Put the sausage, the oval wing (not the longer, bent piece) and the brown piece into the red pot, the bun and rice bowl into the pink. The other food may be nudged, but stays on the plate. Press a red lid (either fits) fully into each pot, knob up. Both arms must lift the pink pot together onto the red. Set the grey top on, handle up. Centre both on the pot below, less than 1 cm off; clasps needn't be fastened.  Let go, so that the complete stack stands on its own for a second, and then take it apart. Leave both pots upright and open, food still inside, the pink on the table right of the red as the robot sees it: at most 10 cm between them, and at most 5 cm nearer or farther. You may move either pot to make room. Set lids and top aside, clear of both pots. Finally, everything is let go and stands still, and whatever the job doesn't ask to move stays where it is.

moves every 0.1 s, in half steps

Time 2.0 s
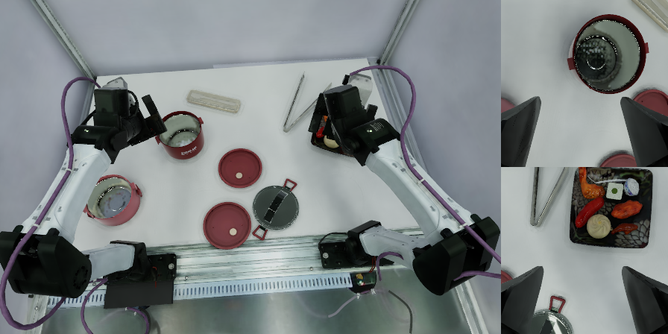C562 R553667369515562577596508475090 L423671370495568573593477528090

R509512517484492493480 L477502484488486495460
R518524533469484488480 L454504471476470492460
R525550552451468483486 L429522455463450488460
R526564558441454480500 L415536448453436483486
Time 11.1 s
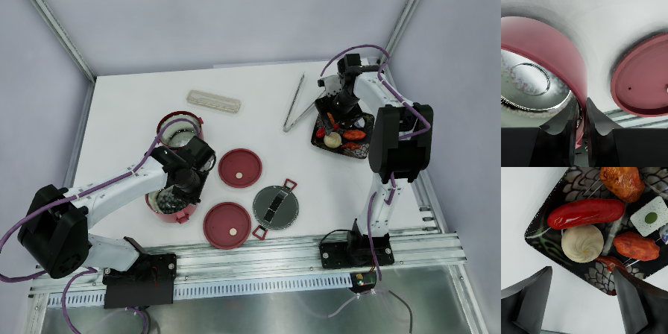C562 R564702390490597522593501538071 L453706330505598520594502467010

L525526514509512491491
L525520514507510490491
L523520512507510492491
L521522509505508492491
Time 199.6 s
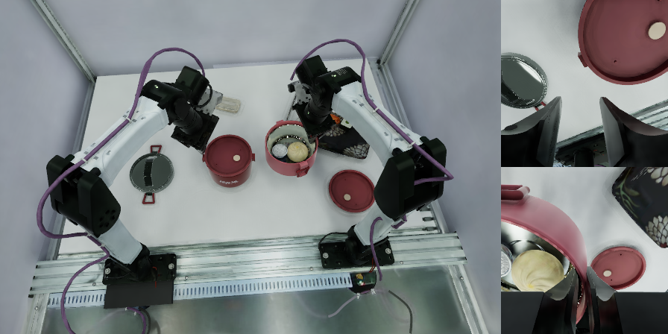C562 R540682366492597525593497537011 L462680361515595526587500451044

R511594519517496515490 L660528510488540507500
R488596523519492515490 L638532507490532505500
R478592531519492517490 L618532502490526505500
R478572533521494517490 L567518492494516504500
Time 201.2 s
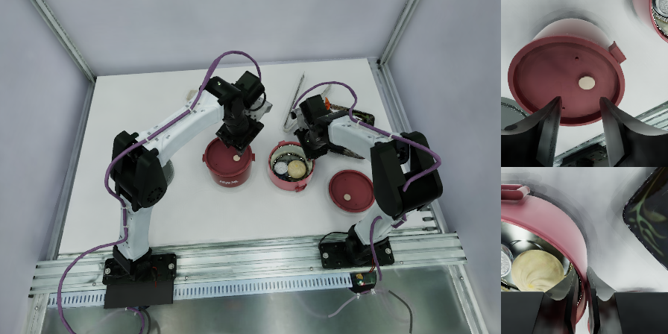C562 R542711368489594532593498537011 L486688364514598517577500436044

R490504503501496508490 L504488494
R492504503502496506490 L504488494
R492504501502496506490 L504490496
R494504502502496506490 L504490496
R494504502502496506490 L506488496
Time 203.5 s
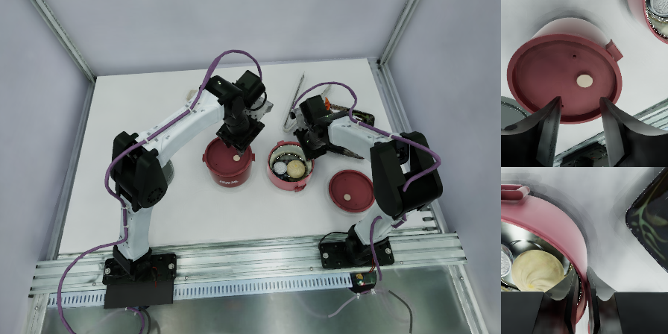C562 R541711368487594533592499539011 L486687363515598517576500435044

R496502500 L504506494
L505508492
L502514494
L500520496
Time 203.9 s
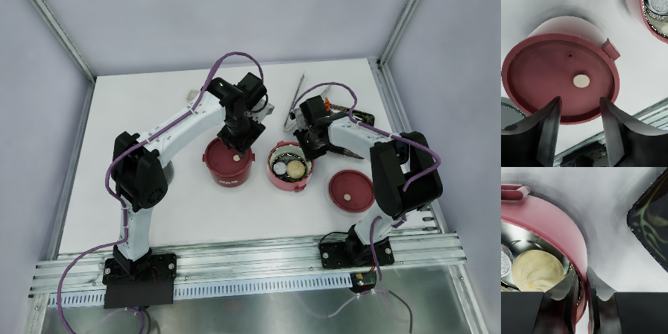C562 R541711368487594533592499539011 L487688362514598516576500435044

L500516500
L502514502
L504512504504498494500
L504512504504498494500
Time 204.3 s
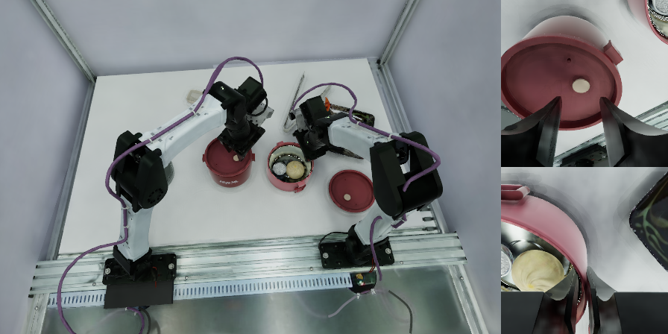C562 R541712368486594532592500540011 L486692362513598515576499435044

L504512504504498496500
L504508506504498494500
L504508504504498494500
L502512502
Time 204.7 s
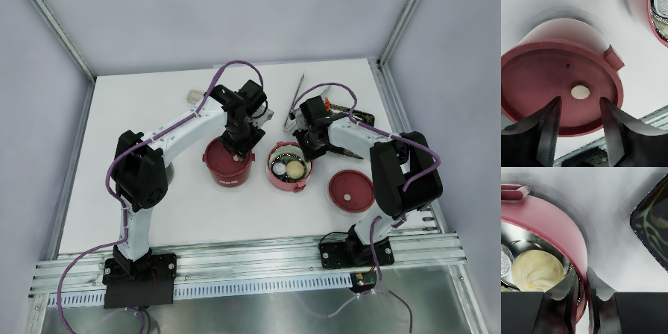C562 R541712368485593532592500540011 L487694362514598515576499435044

L502512502504498496500
L502508504504498496500
L502504504504498496500
L502498504504498496500
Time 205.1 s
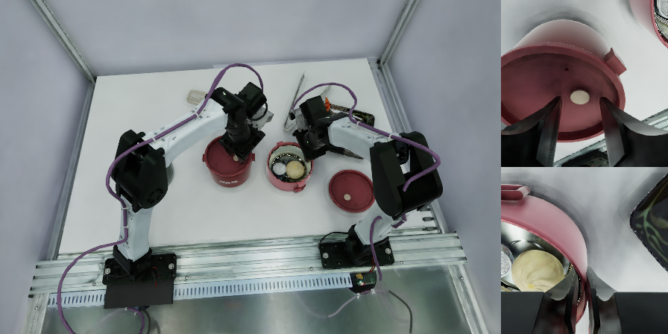C562 R541712368485593532592500540011 L487696362514598515576499435044

L502498504504498496500
hold
hold
R500504500
R500510500
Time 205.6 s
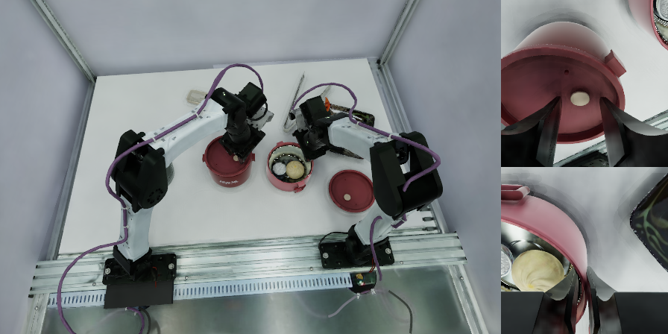C562 R541712368485593532592500540011 L487696362514598515576499435044

R500510500
R500512502 L500494502
R500516504 L500494502
R500516504
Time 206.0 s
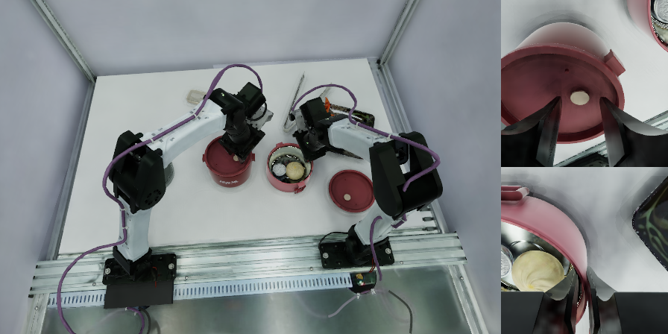C562 R540712368485593533592501540011 L487696362515597516576499435044

R502520502
R504526502
R504524500
R504528500
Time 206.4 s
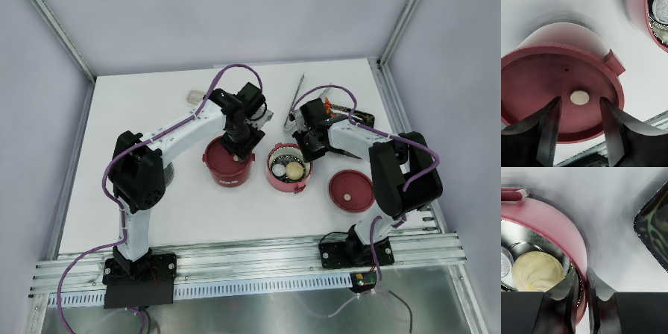C562 R540713368484593534591501540011 L487696362516597517576499435044

R504534500
R500500500500500500490
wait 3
R500502500500500500524 L498506500
R500502500500500500524 L498512500
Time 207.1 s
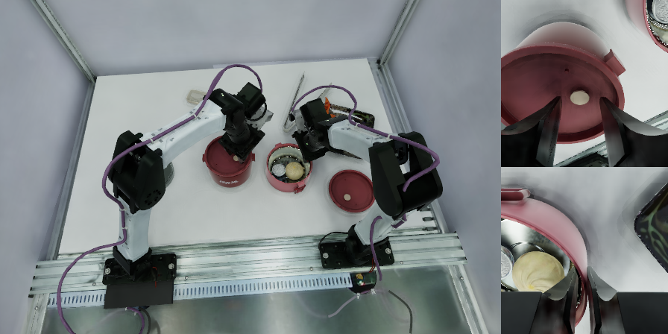C562 R540713368483592534591502541022 L487696362515597516576499435044

R500502500500500500522 L496518500
R504502498 L498518502
R506502496 L500510504
R506502496 L500510504
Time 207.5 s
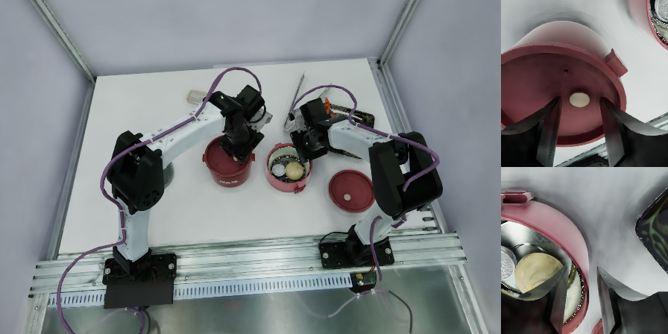C562 R539713369482592534591502541034 L486697362515597517576499435044

R504468496 L500510504500500500460
R504432496 L500510504500500500460
R504396496 L500510504500500500470
R504374500 L500510502498500500481
